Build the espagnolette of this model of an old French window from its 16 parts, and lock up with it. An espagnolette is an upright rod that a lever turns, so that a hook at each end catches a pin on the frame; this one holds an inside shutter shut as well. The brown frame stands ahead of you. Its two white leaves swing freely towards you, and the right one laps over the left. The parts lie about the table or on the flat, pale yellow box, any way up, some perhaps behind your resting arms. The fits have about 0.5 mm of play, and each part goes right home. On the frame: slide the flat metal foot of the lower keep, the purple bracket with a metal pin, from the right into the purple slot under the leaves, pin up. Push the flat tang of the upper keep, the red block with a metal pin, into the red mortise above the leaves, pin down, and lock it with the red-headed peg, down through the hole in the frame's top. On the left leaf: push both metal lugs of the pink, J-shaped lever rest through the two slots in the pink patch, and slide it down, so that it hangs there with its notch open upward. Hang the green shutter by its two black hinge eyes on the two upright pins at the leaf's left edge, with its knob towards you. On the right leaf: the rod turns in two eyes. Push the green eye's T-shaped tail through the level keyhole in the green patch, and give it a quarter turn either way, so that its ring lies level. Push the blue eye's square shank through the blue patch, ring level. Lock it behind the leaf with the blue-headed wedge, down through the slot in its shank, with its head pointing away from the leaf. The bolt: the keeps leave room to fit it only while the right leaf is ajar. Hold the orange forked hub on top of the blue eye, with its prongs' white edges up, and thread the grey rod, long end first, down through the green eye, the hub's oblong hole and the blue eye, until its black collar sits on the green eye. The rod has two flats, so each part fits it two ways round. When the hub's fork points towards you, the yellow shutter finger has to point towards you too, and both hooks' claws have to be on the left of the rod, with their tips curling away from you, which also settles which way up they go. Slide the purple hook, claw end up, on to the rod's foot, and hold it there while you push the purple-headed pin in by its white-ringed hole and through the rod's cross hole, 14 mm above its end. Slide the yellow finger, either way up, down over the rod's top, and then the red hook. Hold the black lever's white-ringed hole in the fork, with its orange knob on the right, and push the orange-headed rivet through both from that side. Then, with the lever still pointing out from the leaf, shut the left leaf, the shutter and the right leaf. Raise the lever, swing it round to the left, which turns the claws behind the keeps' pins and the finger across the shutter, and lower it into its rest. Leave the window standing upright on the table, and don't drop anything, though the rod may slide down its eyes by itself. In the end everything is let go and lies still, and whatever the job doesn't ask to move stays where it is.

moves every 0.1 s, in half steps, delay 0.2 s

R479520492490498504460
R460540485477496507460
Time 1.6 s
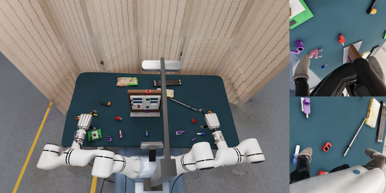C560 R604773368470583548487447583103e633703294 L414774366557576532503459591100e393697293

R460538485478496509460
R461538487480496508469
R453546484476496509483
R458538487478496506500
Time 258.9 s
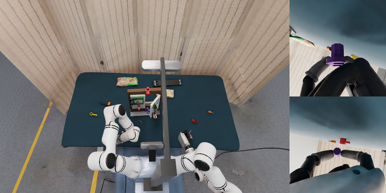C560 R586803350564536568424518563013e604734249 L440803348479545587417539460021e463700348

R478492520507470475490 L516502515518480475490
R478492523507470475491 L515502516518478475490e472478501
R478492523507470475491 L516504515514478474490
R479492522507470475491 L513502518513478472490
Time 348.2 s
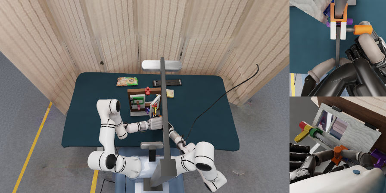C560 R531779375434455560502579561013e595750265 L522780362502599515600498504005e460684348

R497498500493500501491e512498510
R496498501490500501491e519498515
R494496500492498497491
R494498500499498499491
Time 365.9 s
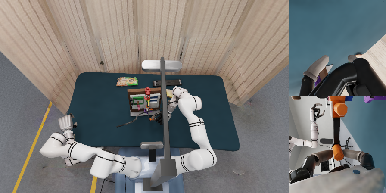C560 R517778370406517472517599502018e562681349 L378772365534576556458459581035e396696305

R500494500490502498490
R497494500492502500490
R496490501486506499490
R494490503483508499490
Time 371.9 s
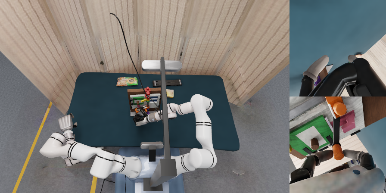C560 R488769382446509584465588468018e577682349 L378772365534576556458459581035e396696305

R492498512504512499490
R492498512501514499490e496540501
R492500512501516499490
R495500510500512500490
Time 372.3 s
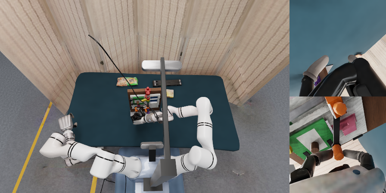C560 R488769385455508589462589473018e582694350 L378772365534576556458459581035e396696305

R495500510501510499490
R497502514502514496490
R494500511502510496490
R492500510503508494490
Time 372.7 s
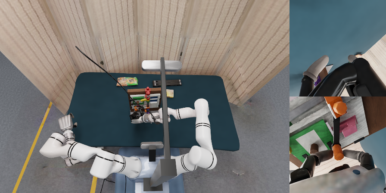C560 R487770387466508594461589478018e579700350 L378772365534576556458459581035e396696305

R492502510502510493490
R494500505502506493490
hold
hold
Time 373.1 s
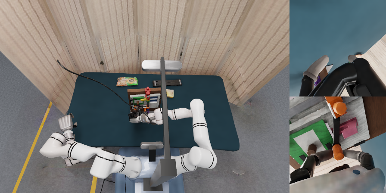C560 R486770389471509595464591481018e575701350 L378772365534576556458459581035e396696305

hold
hold
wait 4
R497506500500500494490
R496510498501498486490
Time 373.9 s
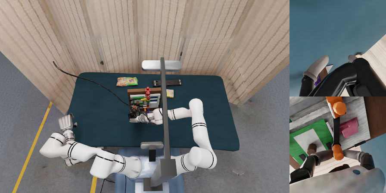C560 R485770389472509596464591481018e572700351 L378772365534576556458459581035e396696305

R496512496501498486490
R497512497501500486490
R499514499501500480490
R497512497501500483490
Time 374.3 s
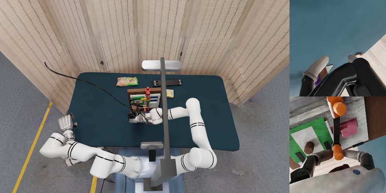C560 R485772389472511596472594482018e567698351 L378772365534576556458459581035e396696305

R497514497499500484490
R499516499501500480490
R500514497501500483490
R499514496501498486490
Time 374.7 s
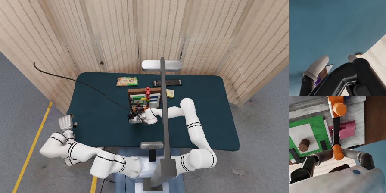C560 R484773389474513596483597482018e560696350 L378772365534576556458459581035e396696305

R500516497501500483490
R500512497501500486490
R500512497501500486490
R503514500501500483490
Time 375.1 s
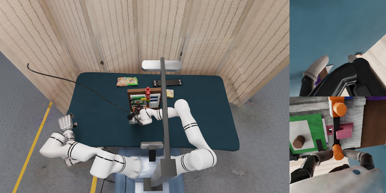C560 R484776389475515596494598483018e553695349 L378772365534576556458459581035e396696305

R500514497501500486490
R500512497501500489490
R501510499499500490490
R503508497500500492490
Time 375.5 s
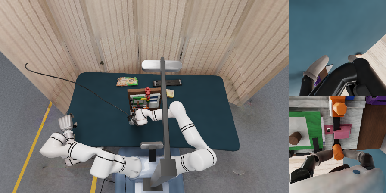C560 R483778389477516596503599484018e547695347 L378772365534576556458459581035e396696305

R501506499500500494490
R501506499499500493490
R501504499
hold
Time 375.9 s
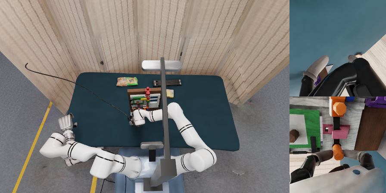C560 R484779389478517596509598484018e544696345 L378772365534576556458459581035e396696305

hold
hold
R500502497500500500522
R499502499500500500522
R499500499500498500515
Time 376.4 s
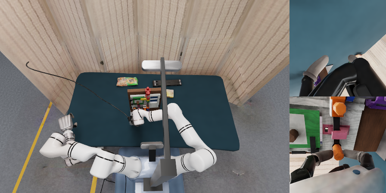C560 R484779389478518596510598484018e543696345 L378772365534576556458459581035e396696305

R500500500500500500505
hold
hold
hold
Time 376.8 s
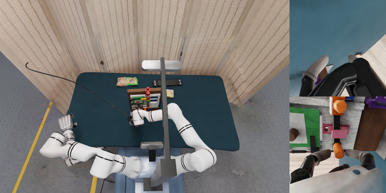C560 R484779389478518596510598484029e543696345 L378772365534576556458459581035e396696305

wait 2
R505498487
R507496475
R509492468
R510490467
R507494466501482499500
R504498469501466499500
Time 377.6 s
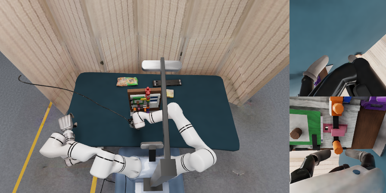C560 R485779383479519596509598483029e544694345 L378772365534576556458459581035e396696305

R511500474500462500500
R511498474501462501500
R513500472501464501500
R511500471500464500500
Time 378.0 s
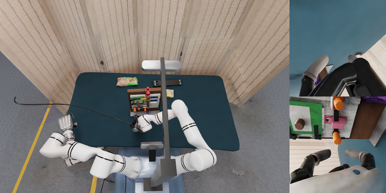C560 R486778376457518588513598486029e551692348 L378772365534576556458459581035e396696305

R511500471500464500500e559502511
R513500472500464500500e559504508
R511500485499480501500
R509500489499484501500
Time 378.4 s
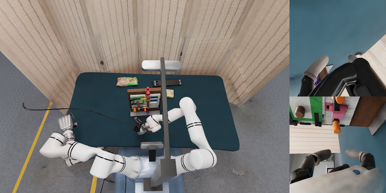C560 R487778369434518573517598491029e561691350 L378772365534576556458459581035e396696305

R508500482500476500500
R512502481500478500500
R508502490500490500500
R506502492500492500500
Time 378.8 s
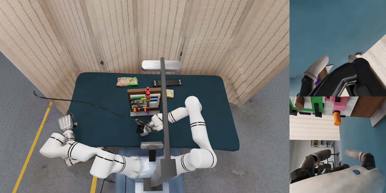C560 R488778365423518561518598494029e568690351 L378772365534576556458459581035e396696305

R506500489500486500500
R509502489500484500500
R509502489499486501500
R509502489499488501500
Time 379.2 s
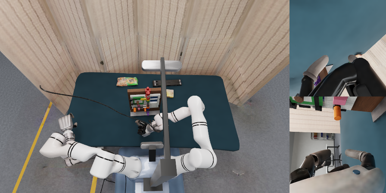C560 R489778363418518554518598496029e571689350 L378772365534576556458459581036e396696305

R507502493499494499500
R506502497
hold
hold
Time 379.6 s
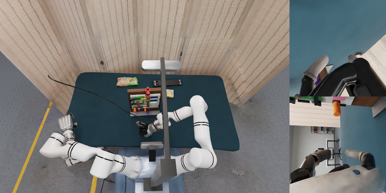C560 R490778361414518548519598497029e574688350 L378772365534576556458459581036e396696305

hold
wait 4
R523498520497506500527
R546496536494512497527
R553498544493516495515
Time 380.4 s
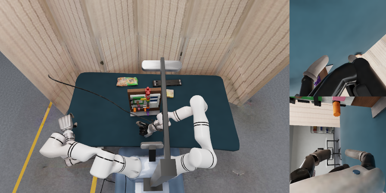C560 R492778362414518548519598496041e575687350 L378772365534576556458459581036e396696305

R549498542492514497506
R554498548492516497500
R553498546493518495500
R549500545493516495500
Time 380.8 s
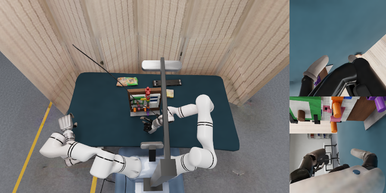C560 R501777370419523553521597491052e581684349 L378772365534576556458459581036e396696305

R545500543493514495500
R543500542493514495500
R526500525496510498500
R516502526496510498500
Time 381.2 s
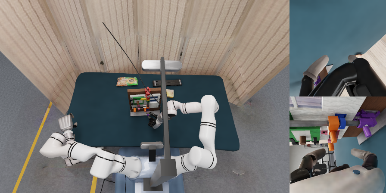C560 R511777379426529560524596484053e586683347 L378772365534576556458459581036e396696305

R510504526496508498500
R509506524496506498500e504520502
R506506519496504498500e504518502
R506506516497506500500
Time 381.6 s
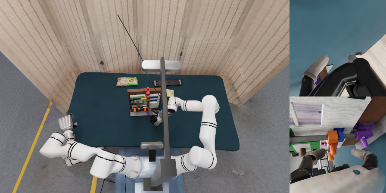C560 R514778384429531563524595481053e587684347 L378772365534576556458459581036e396696305

R504504513
R505504512497504500500
R504502513
R502502511497504500500
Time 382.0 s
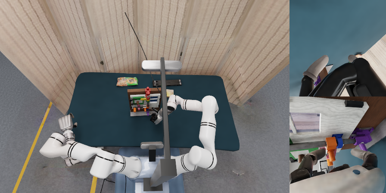C560 R515779387431532564524595479053e587686348 L378772365534576556458459581036e396696305

R501502507
hold
hold
hold
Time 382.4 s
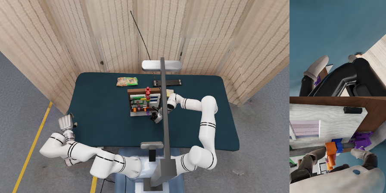C560 R516779389432533565524594477053e587687348 L378772365534576556458459581036e396696305

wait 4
R500502503
R498502504
R497504503
R496504501
R496502501
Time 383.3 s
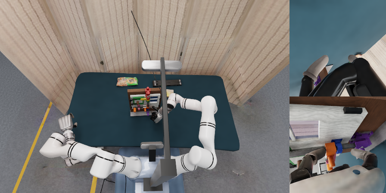C560 R516780390432533565524594477053e586688348 L378772365534576556458459581036e396696305

R499502501
R499502501
R500504500
R500504500
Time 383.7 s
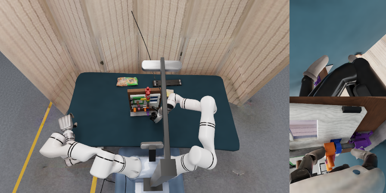C560 R515780390432533565524594476053e586688348 L378772365534576556458459581036e396696305

R500504500
R500504500
R501504501
R501504501
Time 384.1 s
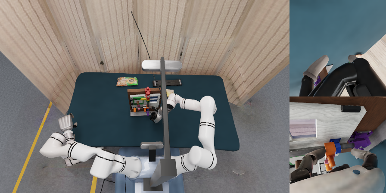C560 R515781390432533565524594477053e586689348 L378772365534576556458459581036e396696305

R501504501
R503506500
R503506500
R503506500
R500500500
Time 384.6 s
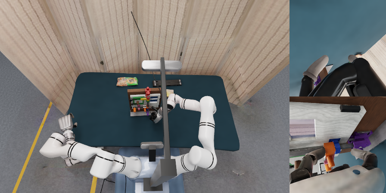C560 R515781390432533565524594477053e586689348 L378772365534576556458459581036e396696305

hold
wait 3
R504496496
R509492492
R501492472503514503495
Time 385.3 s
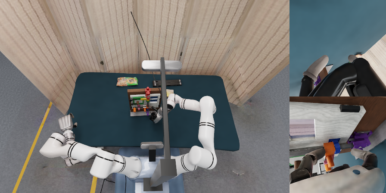C560 R515781390432533565524594477053e585688348 L378772365534576556458459581036e396696305

R492492453507528505495
R483494461506510503500
R472492485507504502468
R472494493506516500468
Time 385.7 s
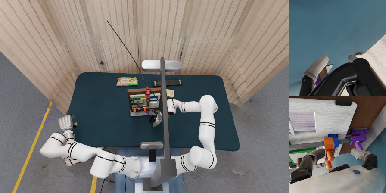C560 R515780383441532574519595475053e584684348 L378772365534576556458459581036e396696305

R457494482504510502490
R467498487504506502500
R478500490503506500500e477510505
R483500496503506500480
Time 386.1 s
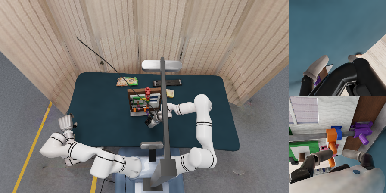C560 R509779381449528581515596476019e577683349 L378772365534576556458459581036e396696305

R483498502503508503480
R483498505504508502500
R483498505503508500500
R483498505503506500500
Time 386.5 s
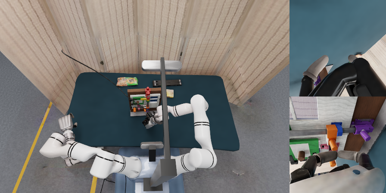C560 R506779381455527585512596477000e573685350 L378772365534576556458459581036e396696305

R488498505501506501500
R493498501
hold
hold
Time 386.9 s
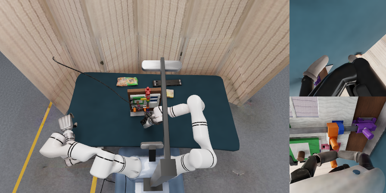C560 R504779382458526587511597477000e569685350 L378772365534576556458459581036e396696305

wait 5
R496500504
R493500507500498500500
R495500510
R500500508
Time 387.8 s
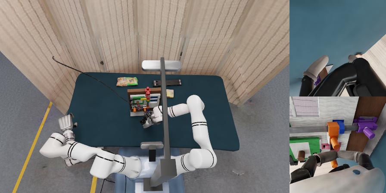C560 R503779383457525587511597477000e569685350 L378772365534576556458459581036e396696305

R501500507
R501502507
R501502507
R501502504
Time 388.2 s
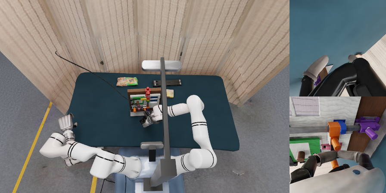C560 R503779384457525587512597477000e569686350 L378772365534576556458459581036e396696305

hold
R501500504
R501500504
R503502506
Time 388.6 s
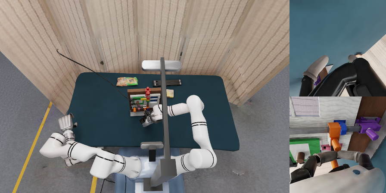C560 R502779385457525587512597477000e569686350 L378772365534576556458459581036e396696305

R503502506
R503502503
R503502503
R503502506
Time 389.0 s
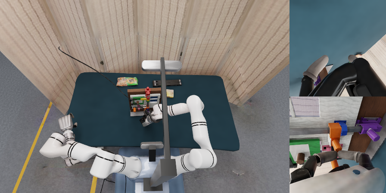C560 R502779385457525587512597477000e569686350 L378772365534576556458459581036e396696305

R503500506
R504500504
R504502507
R504502507
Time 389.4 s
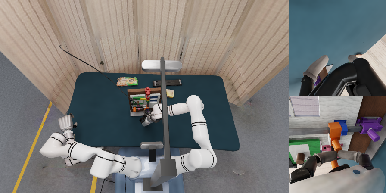C560 R502779386457525587511597477000e569686350 L378772365534576556458459581036e396696305

R500500500
hold
hold
hold
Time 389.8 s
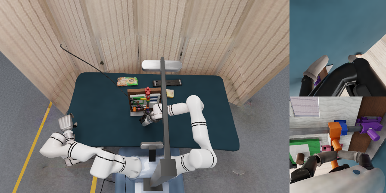C560 R502779386457526587511597477000e569686350 L378772365534576556458459581036e396696305

hold
R502502490
R502504479
R511528479
R521550484
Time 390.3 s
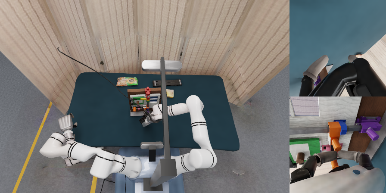C560 R502779384458526587511597477000e569687350 L378772365534576556458459581036e396696305

R526558490
R520550495
R517540501
R515534502
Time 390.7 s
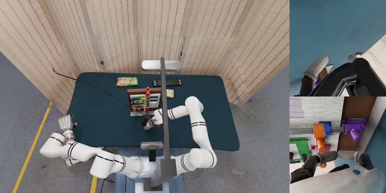C560 R506789382457525587511597477000e569692351 L378772365534576556458459581036e396696305

R510524502
R508520503
R507516505
R508516506
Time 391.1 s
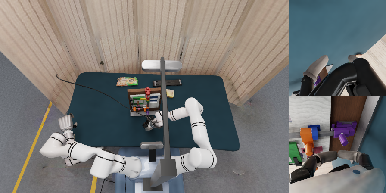C560 R507794382457525587511597477000e570696351 L378772365534576556458459581036e396696305

R507516505
R507516505
R506516503
R504512504e509516498
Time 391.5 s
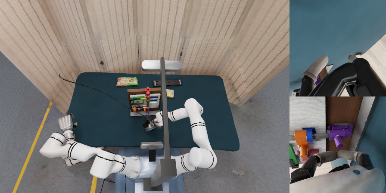C560 R508797383457525587511597477000e571698351 L378772365534576556458459581036e396696305

R504506502e510512499
R504502502
hold
hold
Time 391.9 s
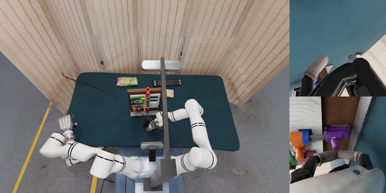C560 R509798383457525587512597477000e572700351 L378772365534576556458459581036e396696305

hold
R500500503
R500498506
R500498508
R500498508
R500498508
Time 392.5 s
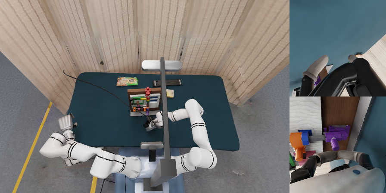C560 R509798383457526587512597477000e572700351 L378772365534576556458459581036e396696305

R498498507
R500498506
R498498504
R500498506
